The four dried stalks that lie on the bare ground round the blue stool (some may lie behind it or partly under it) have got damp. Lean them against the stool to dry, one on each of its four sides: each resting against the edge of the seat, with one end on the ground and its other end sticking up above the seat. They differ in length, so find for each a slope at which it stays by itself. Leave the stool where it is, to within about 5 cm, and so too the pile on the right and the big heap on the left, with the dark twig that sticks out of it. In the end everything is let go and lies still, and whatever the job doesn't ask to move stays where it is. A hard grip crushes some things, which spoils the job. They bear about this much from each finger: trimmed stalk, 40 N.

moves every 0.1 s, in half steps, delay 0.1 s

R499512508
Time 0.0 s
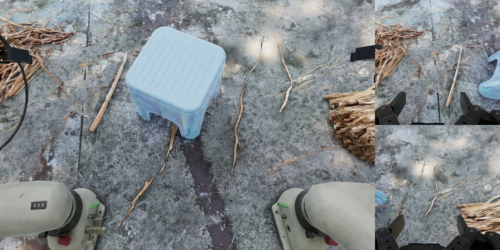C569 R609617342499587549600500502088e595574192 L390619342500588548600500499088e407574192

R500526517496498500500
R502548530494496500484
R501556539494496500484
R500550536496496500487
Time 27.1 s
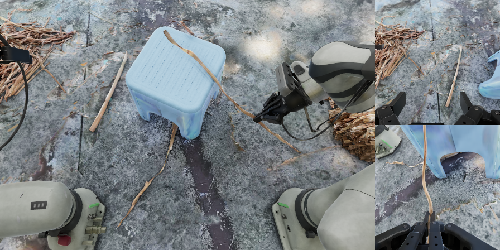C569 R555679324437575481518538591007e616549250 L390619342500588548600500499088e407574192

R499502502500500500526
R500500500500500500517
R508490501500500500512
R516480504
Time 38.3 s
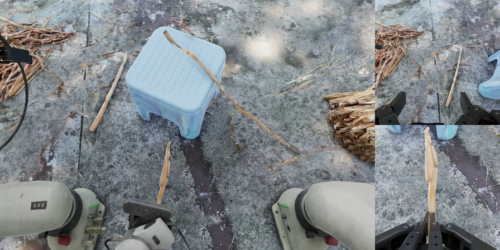C569 R474692254511588546597501476005e571584189 L390619342500588548600500499088e407574192

R501494496
hold
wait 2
R504494506501496498496
R505488508500490496496
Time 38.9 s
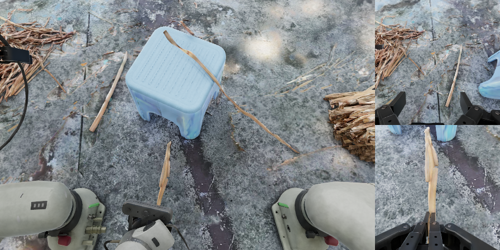C569 R474690254511588547598499479005e572582190 L390619342500588548600500499088e407574192

R512478515499478491496
R517470519499470487496
R521464525499468487496
R518462526497466486496
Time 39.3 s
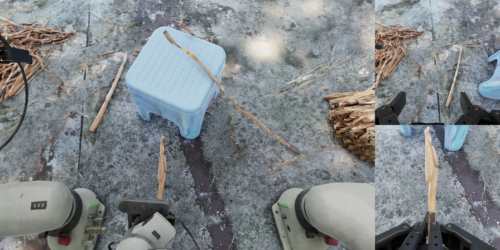C569 R477684259509587548599489500005e576577193 L390619342500588548600500499088e407574192

R516462525499466487496
R516460527499466485496
R515458529499464485496
R512458530499464487496
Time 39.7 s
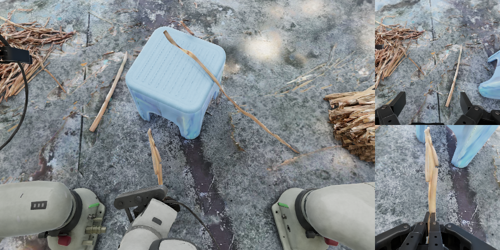C569 R479677264507586550595479523005e580571197 L390619342500588548600500499088e407574192

R511458534499464487496
R510458531499466487496
R505458532499466487496
R502458535499464487496
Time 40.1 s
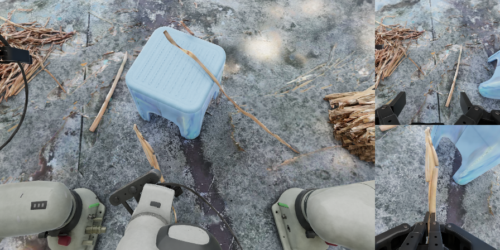C569 R481667271503586550583470547005e584565202 L390619342500588548600500499088e407574192

R499460538501464485496
R497460537501466485496
R493464536500466487496
R491466535499464487496
